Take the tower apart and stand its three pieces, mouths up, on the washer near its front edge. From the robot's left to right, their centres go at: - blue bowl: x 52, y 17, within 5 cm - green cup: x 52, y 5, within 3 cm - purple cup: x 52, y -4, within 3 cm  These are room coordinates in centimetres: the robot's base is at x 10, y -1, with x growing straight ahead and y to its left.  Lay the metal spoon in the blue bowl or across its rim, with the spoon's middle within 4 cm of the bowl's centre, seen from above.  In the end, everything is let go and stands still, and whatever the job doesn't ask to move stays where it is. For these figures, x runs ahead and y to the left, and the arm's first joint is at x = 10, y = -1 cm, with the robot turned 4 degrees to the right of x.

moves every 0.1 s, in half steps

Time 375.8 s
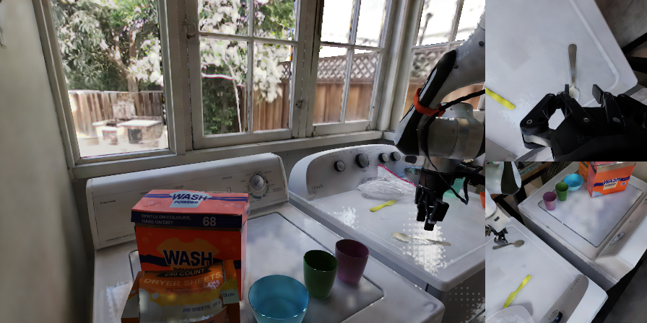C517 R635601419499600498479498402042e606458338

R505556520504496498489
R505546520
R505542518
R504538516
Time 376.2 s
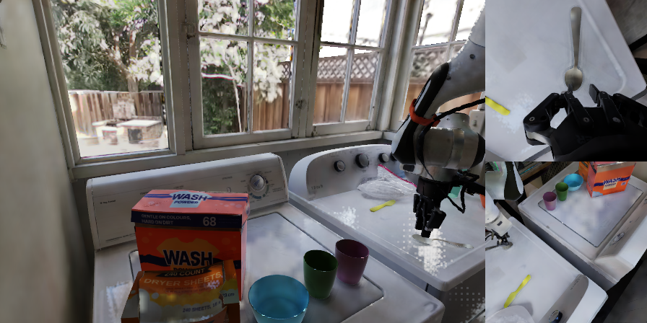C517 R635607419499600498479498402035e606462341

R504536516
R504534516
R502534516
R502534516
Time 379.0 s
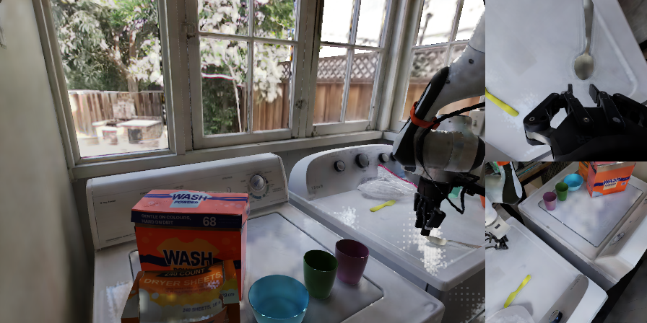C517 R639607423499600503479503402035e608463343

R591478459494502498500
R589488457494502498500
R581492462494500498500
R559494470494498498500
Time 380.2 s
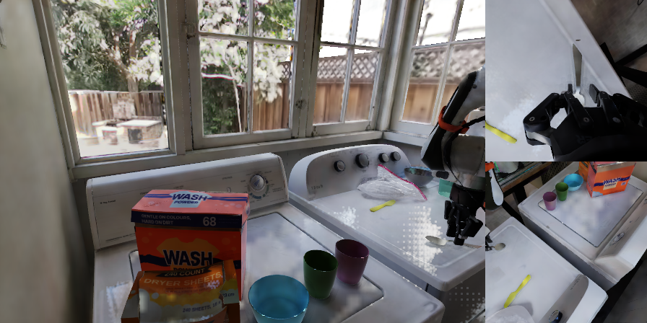C517 R657610416499600500478500402035e616465343

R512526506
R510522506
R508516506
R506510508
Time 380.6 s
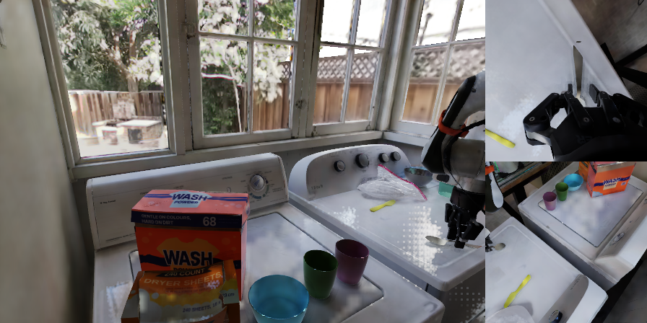C517 R658613416499600500478500402035e616466345

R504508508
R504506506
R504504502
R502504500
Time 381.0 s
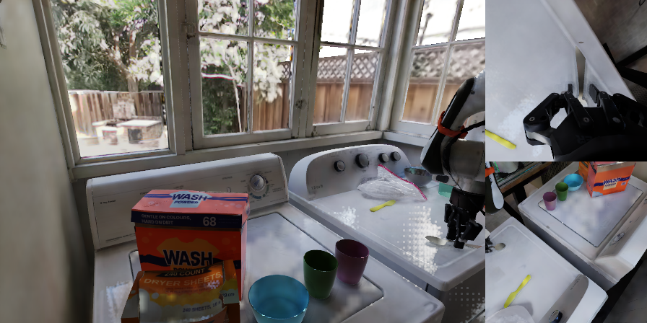C517 R659613417500600500478500402035e617467345

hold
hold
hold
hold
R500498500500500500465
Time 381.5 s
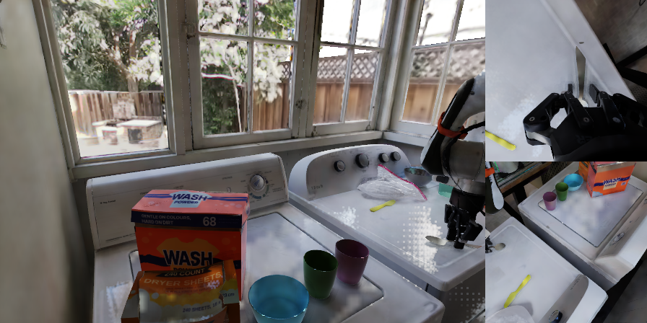C517 R659614417500600500479500402034e617467345

R500498500500500500465
R500498500500500500467
R500498500500500500476
R500498500500500500485
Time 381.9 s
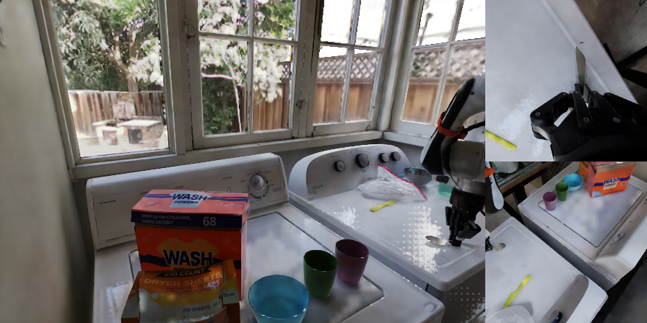C517 R659614417500600500479500402010e617467345

R500498500500500500490
R500498500500500500490
R500498498500500500490
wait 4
R484470492500502500490
R470442485500504500490
R449404475500508500490
R433374462498512500491
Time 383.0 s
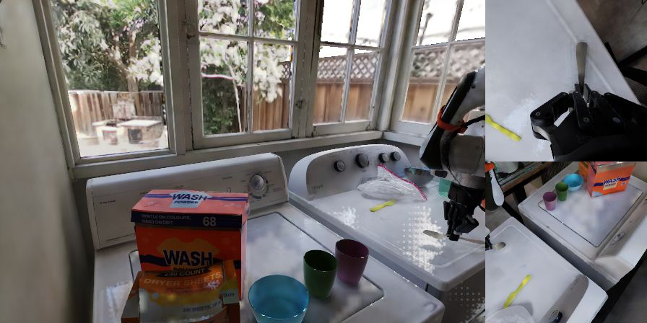C517 R656608418500600502478502403009e615463342

R418358448496514500491
R412354436494514500490
R400370425494518500490
R392390417494522500491
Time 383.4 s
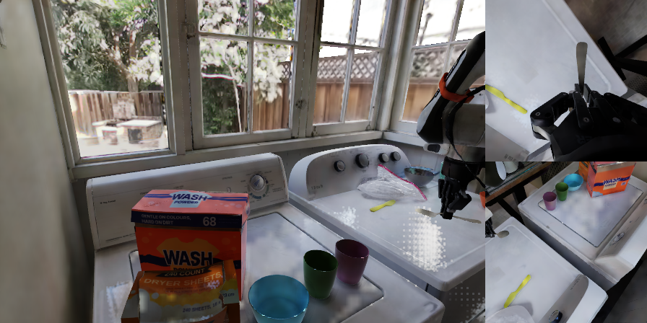C517 R644588415500600503472502404009e609452328

R390426415494522500491
R394454417494522500491
R404474421494522500491
R410486425494522498490
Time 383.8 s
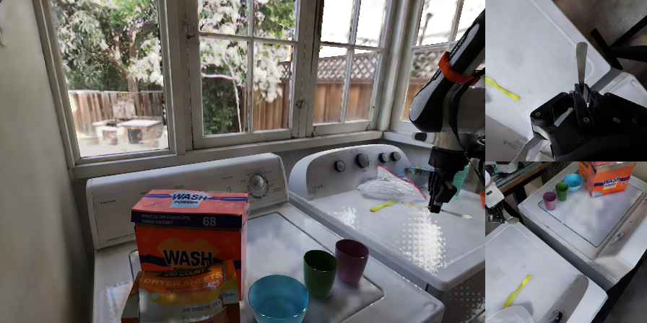C517 R628581407499600502464501407009e606445315

R412492430496522498491
R412494434498522498491
R410494439498522498491
R410494443500522498491
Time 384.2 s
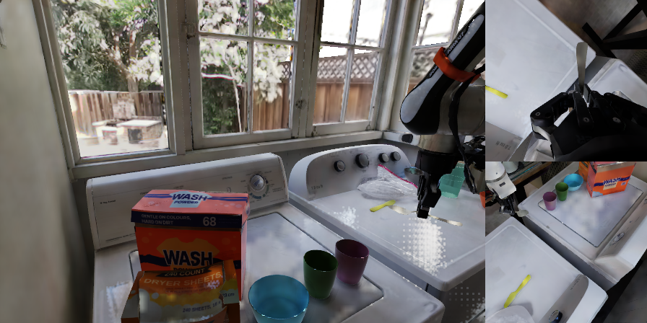C517 R615581400499600499456499410009e605443309

R410494445502522498491
R410494447502522496491
R412494444502522496491
R412494446502522496491
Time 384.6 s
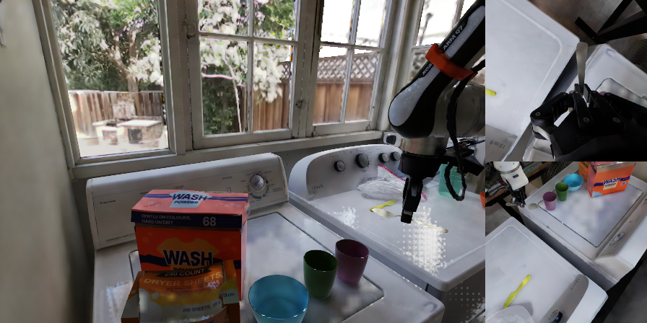C517 R601581394499600499448499415009e604441304

R412496446502522498491
R414496446502522498491
R417496448502520498491
R417496448502520496491
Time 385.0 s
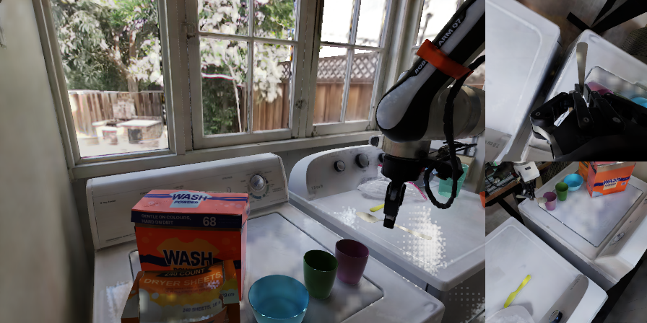C517 R587581387499600499440498420009e603440300

R417496448502522496491
R417498450502522496491
R417498450502522496491
R417498450502522496491
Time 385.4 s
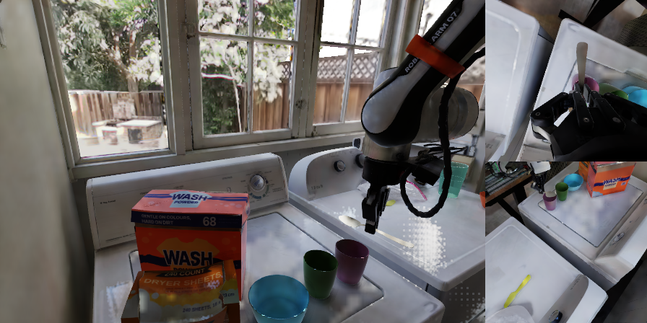C517 R573581381499600499434498425009e601440297

R419498452504522498491
R417500450504522498491
R417500450502522498491
R417500450502522498491
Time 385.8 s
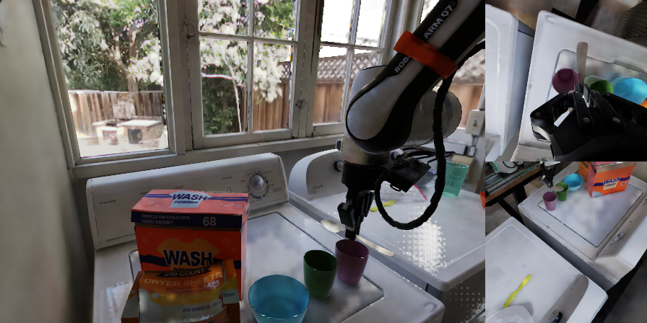C517 R559581375500600500428499431009e599440295

R417500452502522498491
R415500452502524500491
R415500454500524500491
R413500456500524500491
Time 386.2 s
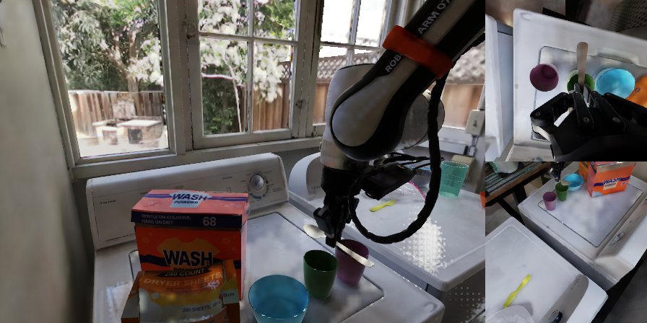C517 R547581369500600500422500438009e597440294

R411500459500524498491
R409502461500524498491
R407506461498524498491
R407510461496522498491
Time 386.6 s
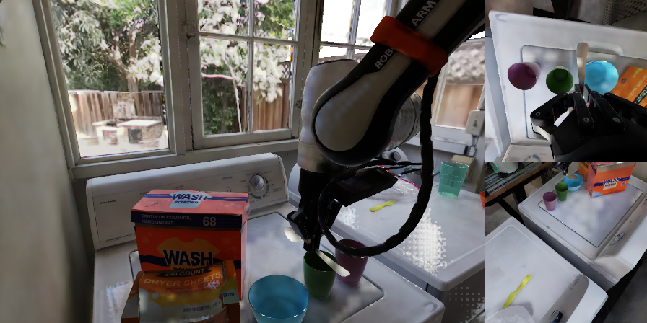C517 R533580363499600502417500445009e594440294

R409512461496522498491
R421538466496520496491
R433560472496520496491
R447574479498516496491
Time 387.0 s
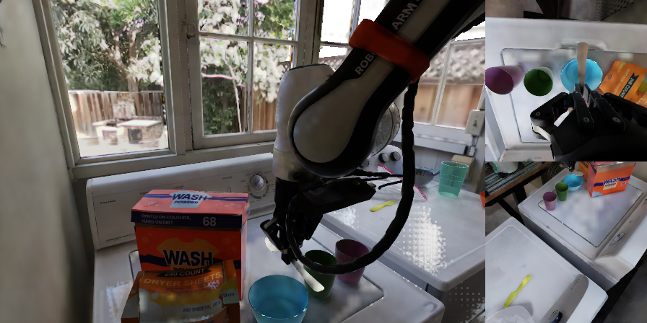C517 R522583357498600501413499452009e590441298

R466580491498512496491
R480576497498508496491
R488566502500506496491
R492554504500506496491
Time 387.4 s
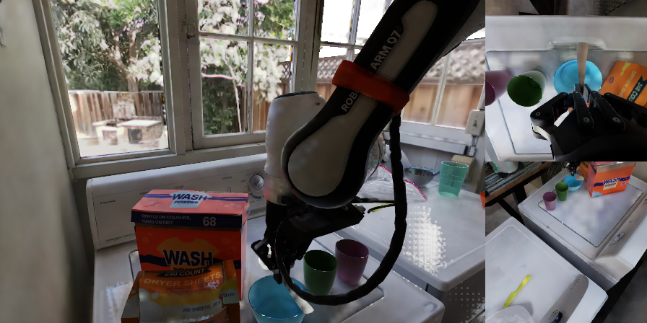C517 R519593356499600500411499454009e584444306

R496544506
R498536508
R500532508
R500530508
